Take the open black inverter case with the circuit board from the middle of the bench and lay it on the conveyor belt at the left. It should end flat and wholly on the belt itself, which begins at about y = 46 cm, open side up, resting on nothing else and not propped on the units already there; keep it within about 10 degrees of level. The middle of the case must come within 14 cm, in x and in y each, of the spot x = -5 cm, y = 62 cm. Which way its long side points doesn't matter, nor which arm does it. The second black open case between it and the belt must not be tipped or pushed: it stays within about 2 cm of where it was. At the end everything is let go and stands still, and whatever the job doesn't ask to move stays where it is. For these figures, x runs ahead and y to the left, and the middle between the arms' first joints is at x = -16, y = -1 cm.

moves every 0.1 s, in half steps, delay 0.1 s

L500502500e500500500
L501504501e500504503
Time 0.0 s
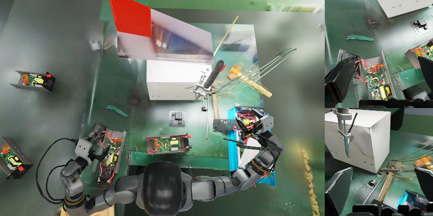C572 R586695307457530585590504543082e577698238 L432697278535560572591495459082e420693214

L504510504497500497500e500506503
L505518509496502496500e500510506
L509526510495502494500e500514508
L512530513496502493500e499520511
L516534515495504491500e501522513
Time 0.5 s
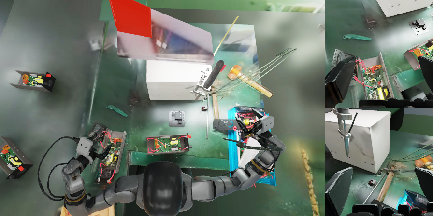C572 R586695307457530585590504543082e577698238 L433700280538560571591491459082e420695216

L525540516492506491500e501524516
L530544519492508491500e502526520
L537548520492510491500e502528523
L546552521491512490500e503530527
L554552521491516490500e503530530
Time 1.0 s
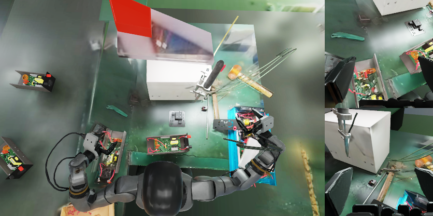C572 R586695307457530585590504543082e577698238 L437708284545559567589482457082e420701220

L563550522492518491500e504530534
L570550521491522492500e505528539
L577548520492524494500e506528543
L584546516490526495500e509526546
L592542509492528497500e510526547
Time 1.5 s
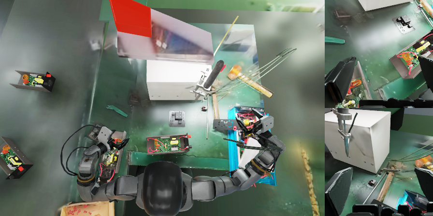C572 R586695307457530585590504543082e577698238 L451718290557559557581473447082e422707228

L598540504493532498500e513524550
L602538497494534500500e516522550
L601532493497536503500e517518555
L601528487498538504500e518514556
L600526480498540507500e519510558
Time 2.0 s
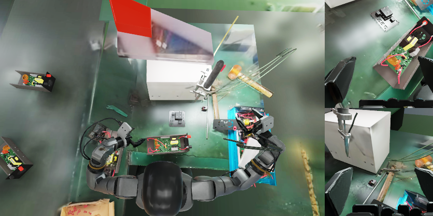C572 R586695307457530585590504543082e577698238 L471726291568560541567470432082e425712239

L598524474501540510500e521508556
L593524465502540511500e522504555
L586522461505540512500e523502552
L577520458506540513500e524498551
L569518457508540515500e525494552
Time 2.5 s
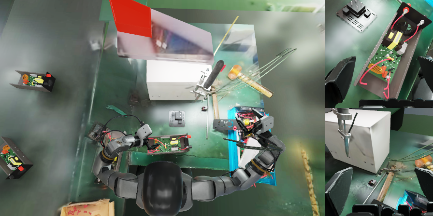C572 R586695307457530585590504543082e577698238 L490731287572566522548476416082e430714252

L561518454509538516500e526492550
L551520452510538518500e524490545
L541520453510536518500e525488542
L532518458512534516500e522486539
L526518460512530516500e521486535
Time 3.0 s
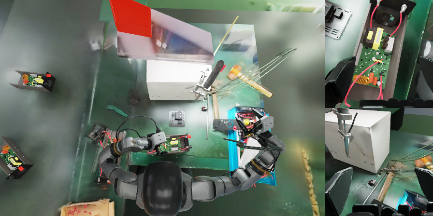C572 R586695307457530585590504543082e577698238 L501736278566574509527487405082e435712262

L522516464513528515500e521486532
L517514468512526513500e521486529
L510512472511524512500e517486525
L507508478509520510500e514486522
L507506481509516508500e513488518
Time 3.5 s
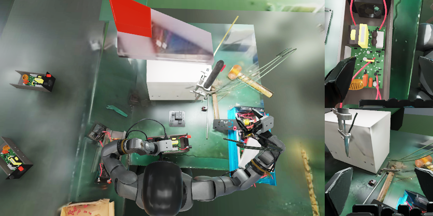C572 R586695307457530585590504543082e577698238 L504741272558582503511496401082e438709268

L506502486507514505500e511492515
L506498489504510502500e508494509
L506494495504506499500e505496506
L506494497504504499500
L504492499504504499500
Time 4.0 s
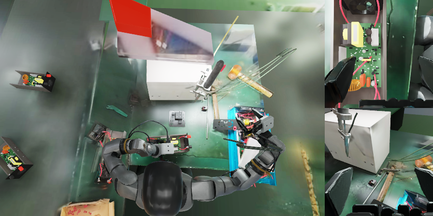C572 R586695307457530585590504543082e577698238 L504742270555584502506498400082e440708269

L506492497504506499500
L504494499
hold
hold
hold
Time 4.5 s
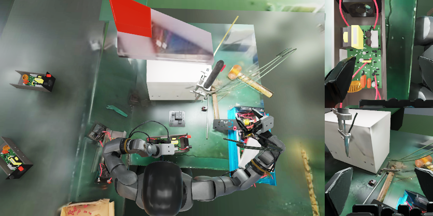C572 R586695307457530585590504543082e577698238 L505741270555583502504500400082e440708270

hold
L503508500500498500460
L506514497500498500460
L509524498500496500466
L510532499500496500485e499500499
L510540499499496501495e499500499
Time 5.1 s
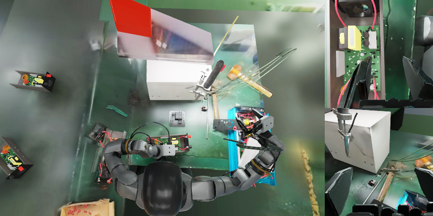C572 R586695307457530585590504543082e577698238 L506744269555584502504500400037e441709269

L510544499
L511546501
L510546502
L508542503
L507538502
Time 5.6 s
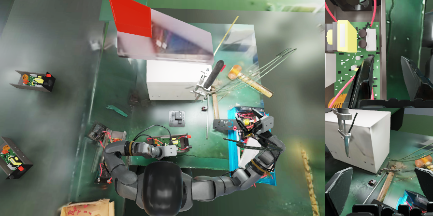C572 R586695307457530585590504543082e577698238 L508753269554584503505500400035e441711269

L504530502
L503524500
L503514500500500500465
L503506497500500500465
L501502499500500500480
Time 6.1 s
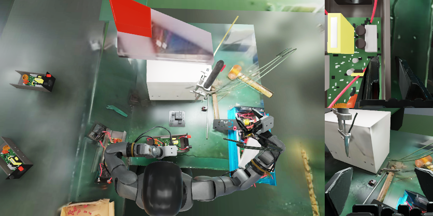C572 R586695307457530585590504543082e577698238 L508758270554584504506501400011e442712268

L502502496
L500502497
L500502497
L502484496
L502466496
L496428496499494493498
L499396501504490483498
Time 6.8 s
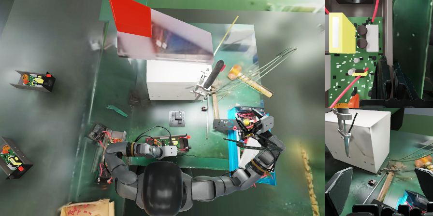C572 R586695307457530585590504543082e577698238 L507756269551586502506499400002e441712268

L498374507509480471498
L487376506509474471498e455454498
L490418504505480479498e465462499
L503454500504490486498
L516478499501496489498
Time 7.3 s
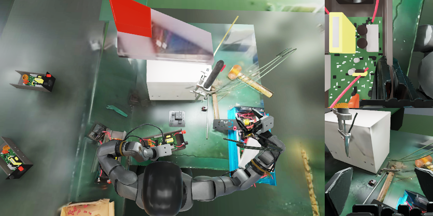C572 R586695307457530585590504543082e577698238 L503737269559580512518501402002e435706267

L511484506502496493498
L509486510503496495498
L509488510503496495498
L508492509503496495498
L504494507
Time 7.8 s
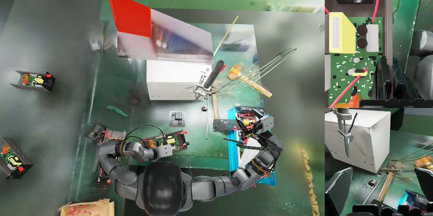C572 R586695307457530585590504543082e577698238 L504736269562578512519500402002e436706268

L501496504
hold
hold
hold
L488496519500492500498
L477490540501484499498
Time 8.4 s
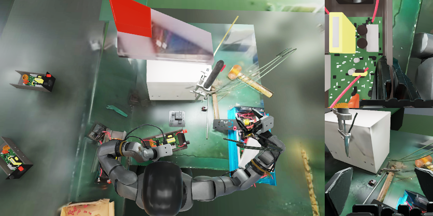C572 R586695307457530585590504543082e577698238 L505735269563577513520500402002e435705267

L461484559504474499498
L455478567504470499498
L451476568504468499498
L444476558504472499498
L436476549506474500498
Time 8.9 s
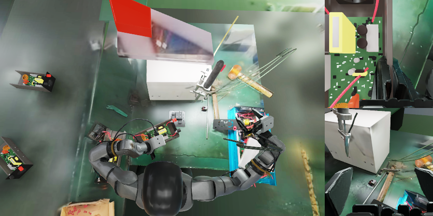C572 R586695307457530585590504543082e577698238 L495732281558577526538502408002e428700262

L431476546507474502498
L454478536507482499498
L454476530506484500498
L442476531505484503498
L420476537507480507498
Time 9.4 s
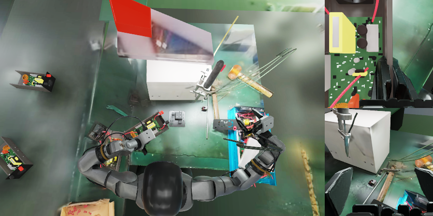C572 R586695307457530585590504543082e577698238 L483729287552578535551504414002e421692253

L443478532507486505498e484450461
L447474531507488502498e491444463
L440474532507486502498
L416476535507482507498
L443472535511488506498
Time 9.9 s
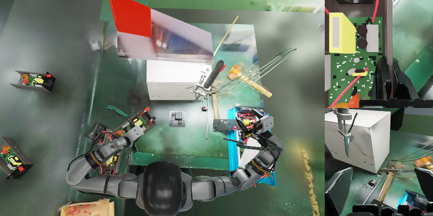C572 R586695307457530585590504543082e577698238 L467729289543582537561505421002e417680243

L450462540516490499498e537388478
L437458540518486502498e544380477
L414452550521484511498e550368484
L447428566532494506498e546390494
L445424571537492502498e548396494
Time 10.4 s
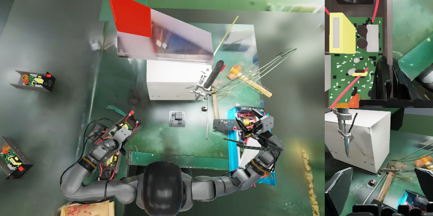C572 R586695307457530585590504543082e577698238 L452733286535588533570500429002e418672235

L433434557530488503498e547410493
L424428565534486505498e540440488
L457430568535492501498e525482483
L450458534523488498498e514510468
L414498488501476504498e509520459
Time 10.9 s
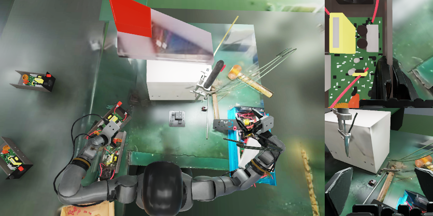C572 R586695307457530585590504543082e577698238 L442724294533581549575509434002e421661233

L388506477495468507498e506538449
L409506482495474507498e506534462
L409518474488474505498e509532474
L435522472486480502498e512518486
L448508487493484504498e516510491
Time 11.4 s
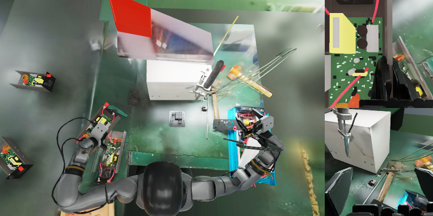C572 R586695307457530585590504543082e577698238 L429724292527582551582509443002e419666227

L470500497498490504498e517504495
L480496499501492501498e516504497
L481494503503492503498e516504497
L481492503503494503498e516502497
L484492503503494503498e517502498
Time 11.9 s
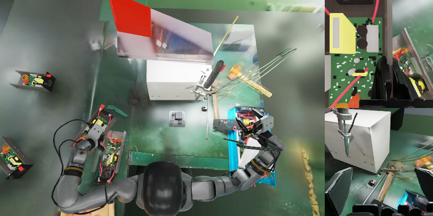C572 R586695307457530585590504543082e577698238 L425725291524583550584508446002e419667226

L490494504e517504498
L496498501e516504499
Le516504499
Le516504499
Le516504499
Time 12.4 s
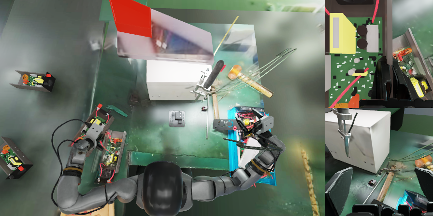C572 R586695307457530585590504543082e577698238 L424724291522583551585510448002e419667226

Le516504499
L494498500e499500499
L483496499501498501498e499504496
L466490498501496504498e498510491
L448488499502492509498e498514489
L432488493501486510498e495520488
L423492486498482510498e495524488
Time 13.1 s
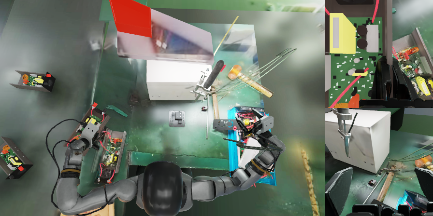C572 R586695307457530585590504543082e577698238 L418721292518582554586513451002e419669224

L416496478495480507498e495530488
L419500473494478503498e495532494
L422506470492476500498e495536497
L431514468489474494498e494536503
L442520469488476492498e494536508
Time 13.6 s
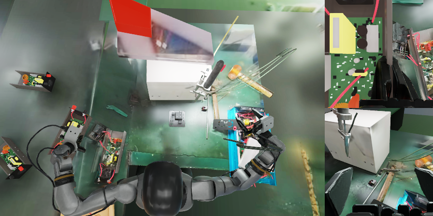C572 R586695307457530585590504543082e577698238 L400719288507581558593515467002e418676221

L456522472488480489498e495532510
L466524474488482489498e495528512
L478520482489486488498e496520514
L489518488489492491498e496514514
L497510497490498495498e498506513
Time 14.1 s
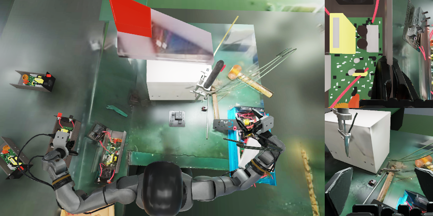C572 R586695307457530585590504543082e577698238 L390723282506583556599504484002e417684222

L501504501494502500498e498500510
L507498505496504501498
L508494509497506503498
L509492510498508504498
L509492510497508505498
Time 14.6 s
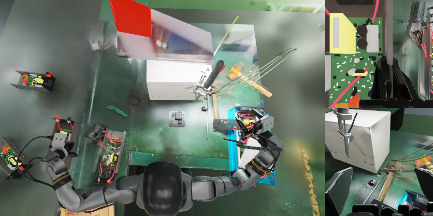C572 R586695307457530585590504543082e577698238 L389725281506584555599501487002e417686223

L508492509498506504498
L504494507
L501496504
hold
hold
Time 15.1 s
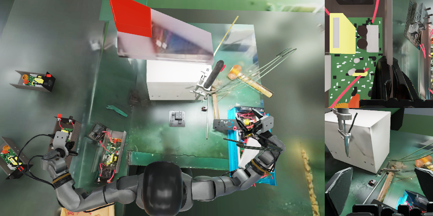C572 R586695307457530585590504543082e577698238 L390724282506584554599502485002e417685223

hold
hold
L482504486500496503498
L466510474501492507498
L448522460502488511498
L438534448501484513498
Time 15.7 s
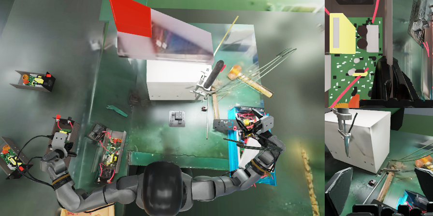C572 R586695307457530585590504543082e577698238 L387725280503584554599505487002e417686222

L443536452499486511498
L450544453499490511498
L456552454499494511498
L461552457498496510498
L470562457497498508498
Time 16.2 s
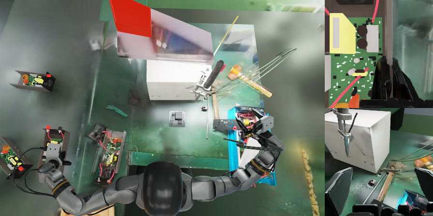C572 R586695307457530585590504543082e577698238 L376733270491583555599513496002e418690219

L475570458498500507498
L484570461498500507498
L486572467497500505498
L493576477
L496568487
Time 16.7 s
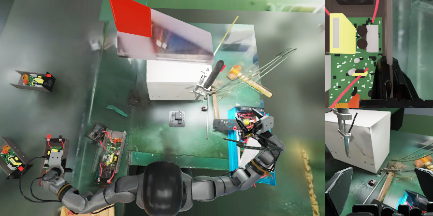C572 R586695307457530585590504543082e577698238 L371747263487582556599517498002e419698220

L499562484494504503498
L501550483493502501498
L502538487493504501498
L503526489493504501498
L502520490493504501498
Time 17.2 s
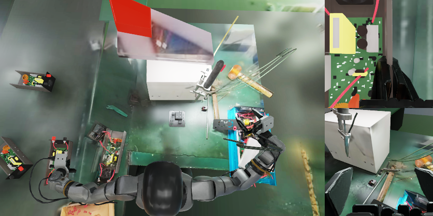C572 R586695307457530585590504543082e577698238 L371758263487582556599517498002e420704227

L500510492494502503514
L500508492496502501507
L506506495496504498510
L509514486493500495505
L509516484490502495522
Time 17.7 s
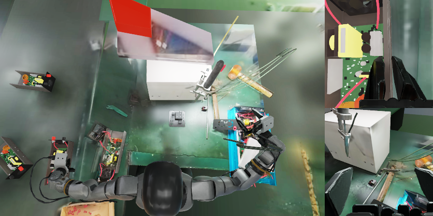C572 R586695307457530585590504543082e577698238 L370757264485580558598520497013e420704230

L509514489493502495519
L509498486495500494510
L506476489
L509440498
L511412512505498493500
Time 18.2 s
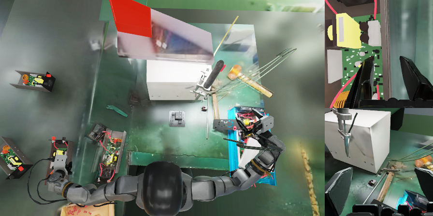C572 R586695307457530585590504543082e577698238 L371756260486584553598519495033e420701225

L514404509505498490500
L513406515506498489500
L511440512507498493500
L504468510507498496500
L501490504
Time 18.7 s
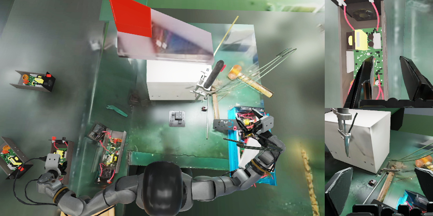C572 R586695307457530585590504543082e577698238 L373739260490584553599515495033e419692217

L499498496
L497498497
L497498497
L497498497
L499498499
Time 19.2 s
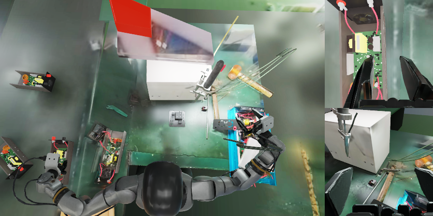C572 R586695307457530585590504543082e577698238 L373738261490583555599514496033e419692216

hold
hold
hold
hold
hold
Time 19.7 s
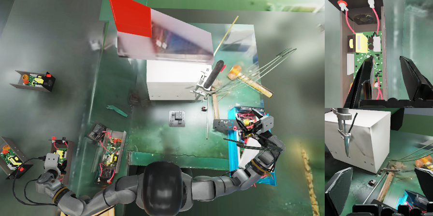C572 R586695307457530585590504543082e577698238 L373738261490583555599514496033e419692216

hold
hold
hold
hold
hold
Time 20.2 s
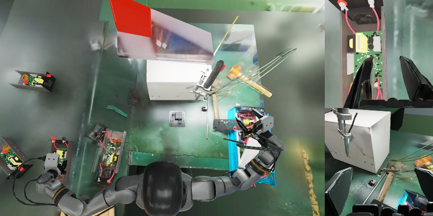C572 R586695307457530585590504543082e577698238 L373738261490583555599514496033e419692216

hold
hold
hold
hold
hold
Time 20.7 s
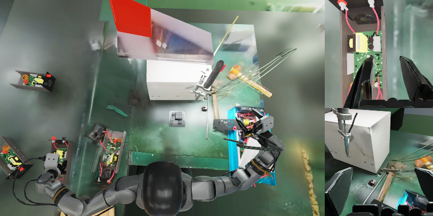C572 R586695307457530585590504543082e577698238 L373738261490583555599514496033e419692216

done
